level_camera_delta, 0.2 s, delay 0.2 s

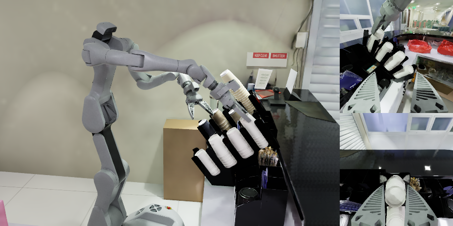R 408 622 1640, 74 66 -10, -14 1 -99, 69. L 195 698 1861, 32 50 -81, -93 1 -37, 119. Base. Camera 1018, 0 34 94, 100 0 0

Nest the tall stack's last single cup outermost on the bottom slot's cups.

R499509501499500501498 L500500500500500500501 B500500500
